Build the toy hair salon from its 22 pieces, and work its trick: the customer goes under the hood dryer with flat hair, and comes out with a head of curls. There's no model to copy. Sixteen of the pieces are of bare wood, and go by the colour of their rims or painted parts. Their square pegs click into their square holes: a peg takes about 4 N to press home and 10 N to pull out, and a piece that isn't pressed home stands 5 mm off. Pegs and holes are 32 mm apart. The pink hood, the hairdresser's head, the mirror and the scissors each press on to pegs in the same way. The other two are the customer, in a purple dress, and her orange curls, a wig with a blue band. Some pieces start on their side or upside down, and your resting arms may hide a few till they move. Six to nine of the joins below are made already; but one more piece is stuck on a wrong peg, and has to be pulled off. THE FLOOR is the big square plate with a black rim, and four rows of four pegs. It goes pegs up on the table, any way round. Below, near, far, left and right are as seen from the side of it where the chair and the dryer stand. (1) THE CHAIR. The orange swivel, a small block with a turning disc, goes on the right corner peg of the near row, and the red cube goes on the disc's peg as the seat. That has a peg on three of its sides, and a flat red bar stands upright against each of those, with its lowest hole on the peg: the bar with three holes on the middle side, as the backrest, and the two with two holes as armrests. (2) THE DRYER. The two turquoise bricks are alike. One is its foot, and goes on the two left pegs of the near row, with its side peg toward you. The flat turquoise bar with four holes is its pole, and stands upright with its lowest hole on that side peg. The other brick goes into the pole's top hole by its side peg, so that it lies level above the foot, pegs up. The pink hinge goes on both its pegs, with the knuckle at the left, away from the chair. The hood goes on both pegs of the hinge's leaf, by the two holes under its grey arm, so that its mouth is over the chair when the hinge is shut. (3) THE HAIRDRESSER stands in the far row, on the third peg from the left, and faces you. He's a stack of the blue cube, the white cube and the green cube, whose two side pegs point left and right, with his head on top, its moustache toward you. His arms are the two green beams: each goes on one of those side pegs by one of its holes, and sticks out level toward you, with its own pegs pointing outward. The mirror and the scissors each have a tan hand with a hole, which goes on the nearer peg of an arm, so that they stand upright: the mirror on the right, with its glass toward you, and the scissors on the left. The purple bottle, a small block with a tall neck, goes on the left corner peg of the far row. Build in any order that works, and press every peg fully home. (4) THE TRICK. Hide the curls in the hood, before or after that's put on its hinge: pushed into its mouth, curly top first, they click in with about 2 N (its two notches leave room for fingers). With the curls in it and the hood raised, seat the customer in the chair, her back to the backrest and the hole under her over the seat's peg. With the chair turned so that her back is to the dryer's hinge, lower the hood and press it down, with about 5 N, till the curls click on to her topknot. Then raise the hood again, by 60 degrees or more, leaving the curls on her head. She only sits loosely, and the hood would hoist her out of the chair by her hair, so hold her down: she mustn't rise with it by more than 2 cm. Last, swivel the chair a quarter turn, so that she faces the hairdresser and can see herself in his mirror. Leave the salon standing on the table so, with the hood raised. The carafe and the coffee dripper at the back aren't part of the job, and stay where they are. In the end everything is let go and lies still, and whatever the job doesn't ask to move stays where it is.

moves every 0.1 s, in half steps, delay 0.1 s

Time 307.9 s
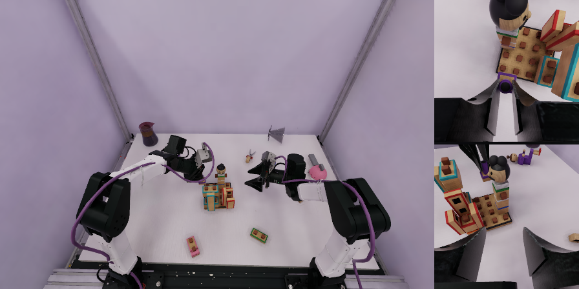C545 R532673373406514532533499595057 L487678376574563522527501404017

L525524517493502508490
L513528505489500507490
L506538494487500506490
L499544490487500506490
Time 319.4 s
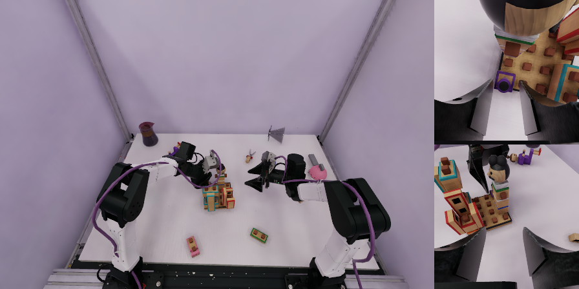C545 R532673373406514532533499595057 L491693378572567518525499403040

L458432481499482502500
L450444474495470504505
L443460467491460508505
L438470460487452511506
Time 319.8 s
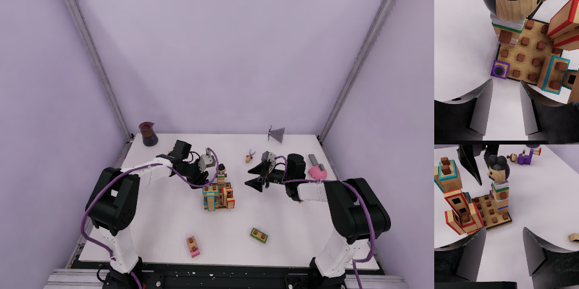C545 R532673373406514532533499595057 L486688374570568521532497405043

L437470461488446514500
L438468460489440515505
L437468457489436515500
L444468445488432516505
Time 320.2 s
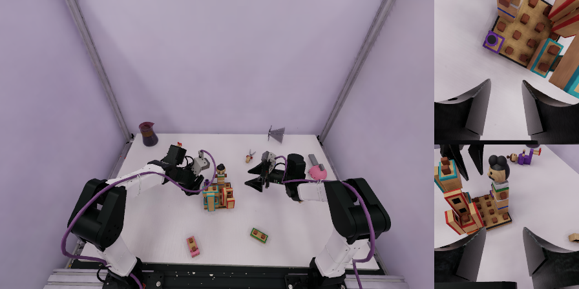C545 R532673373406514532533499595057 L478687366559575530553493415048

L448470438487428518500
L458470425492422518506
L461470420495416520500
L465474413502410517506
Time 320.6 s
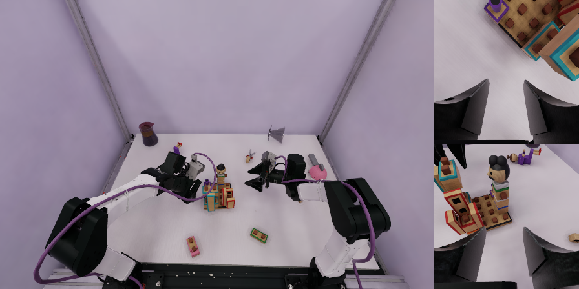C545 R532673373406514532533499595057 L473684355541582540575494434054

L467476412505404515500
L471488410504402509500
L475496412502400504500
L481506420500402500500
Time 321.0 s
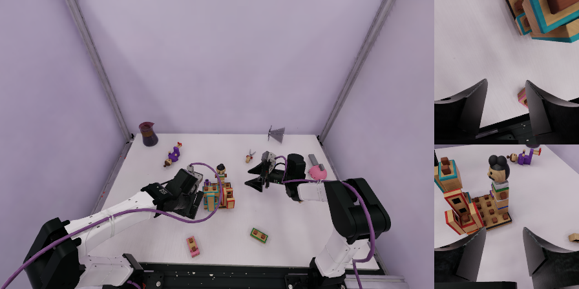C545 R532673373406514532533499595057 L473682338520585549593499463058

L485514422500406500500
L492516431500412500500
L495522437501418503500
L496520447506424506500
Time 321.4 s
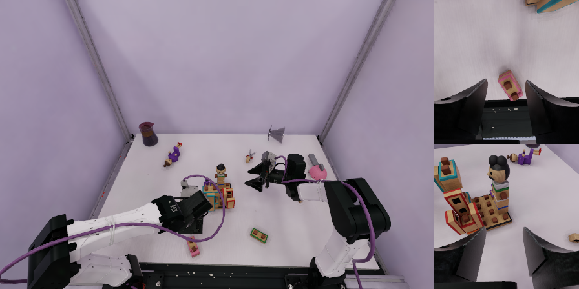C545 R532673373406514532533499595057 L476686323502588548600499497058

L501510454514430504500
L506498466521440500500
L508494474523446500500
L502492485525454501500
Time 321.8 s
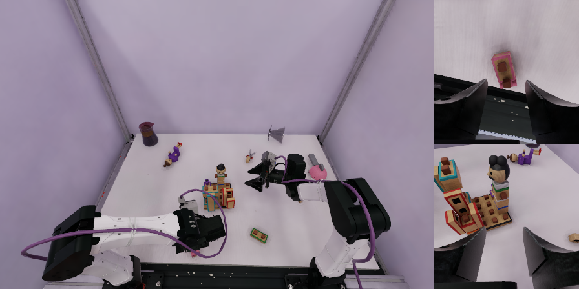C545 R532673373406514532533499595057 L478692311488588546597502522058

L501490491525460501500
L495484504522470501500
L494478515518480501500
L493476521515488502500
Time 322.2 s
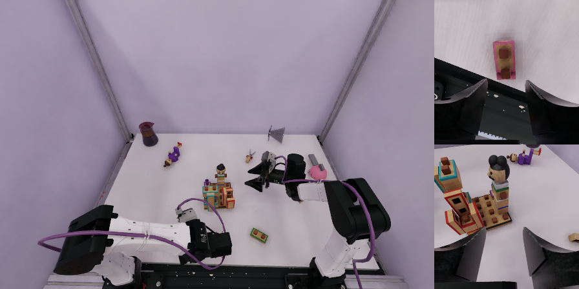C545 R532673373406514532533499595057 L480694307480586547593501537058

L492476523514492504500
L492478523514494504500
L492478523514496504500
L492478523513498505500
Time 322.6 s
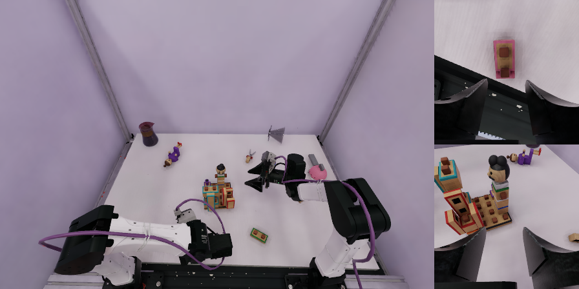C545 R532673373406514532533499595057 L480693307480586547592499540058

L490478522513498505500
L491480520513498505500
L491480520513498505500
L491480520511498504500
L491480520511498504500
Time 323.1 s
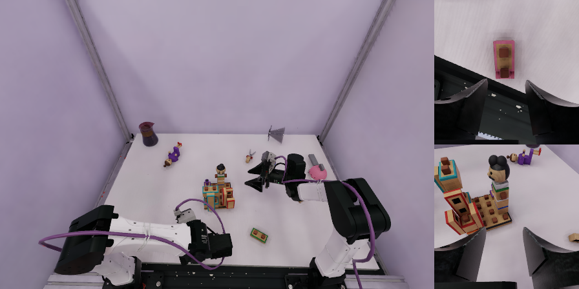C545 R532673373406514532533499595057 L480693307480585548591499541058

L491480520511500504500
L491480520511500504500
L491480520511500504500
L491480520511498504500
L491480520511500504500
L492480518511498504500
L493482517510498503500
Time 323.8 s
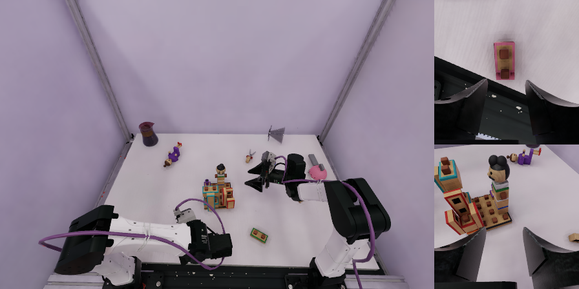C545 R532673373406514532533499595057 L479693307479585549591499540058

L494482515510498503500
L494482515508498502500
L495482516508498502500
L495482516508498502500
L496482514508498502500
L494482515508498502500
L494484515508498502500
L490494522510498503496
L486504529509496505500
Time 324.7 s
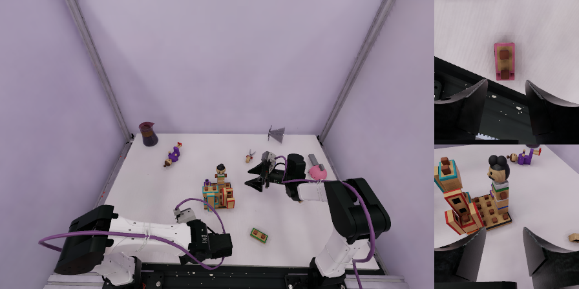C545 R532673373406514532533499595057 L479693308479584549591499541058

L483516534509496505500
L480524535509496505500
L483524529509500505500
L490520526510502503500
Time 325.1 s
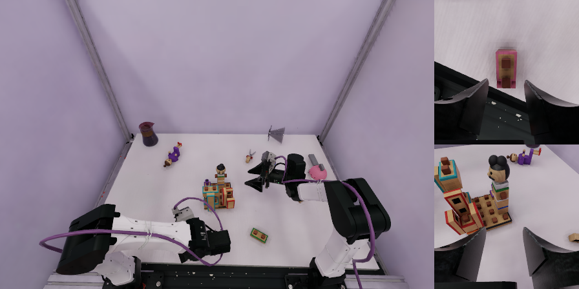C545 R532673373406514532533499595057 L477696310477584549590500543055

L496516523508502502500
L494516522508502502500
L494512522507502504500
L493514519507502504500
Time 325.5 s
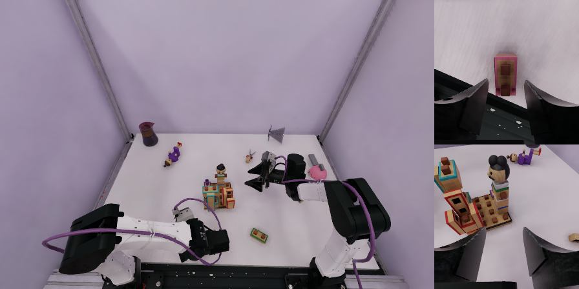C545 R532673373406514532533499595057 L477699311477584549590499543055

L493514519507502504500
L492512518507500504500
L490506517507500504500
L493500517507500504500
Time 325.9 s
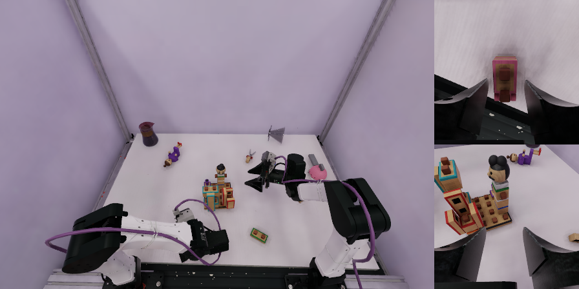C545 R532673373406514532533499595057 L477701312478584549590499543055

L492500514507500504500
L490498513507500504500
L489498515507500504500
L488498514506500506500
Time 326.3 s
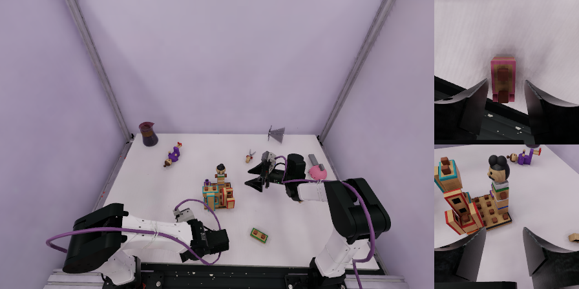C545 R532673373406514532533499595057 L478701312478584550590498543055

L489498515506500506500
L489496515506500506500
L490496513506500506500
L490496513507500504500
L490496513507500504500
L490496513507500504500
L490496513507500504500
L490496513506500506500
L491496511504500505500
L492498509
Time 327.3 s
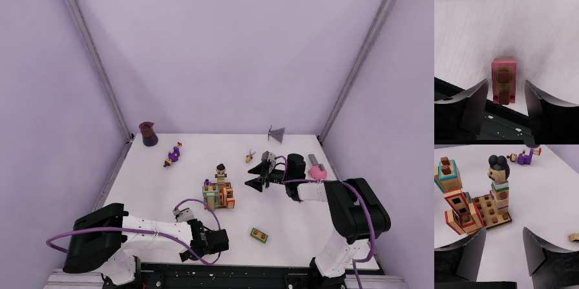C545 R532673373406514532533499595057 L477701313478583550590498543055

L493498508
L494498506
L494498506
L494498506
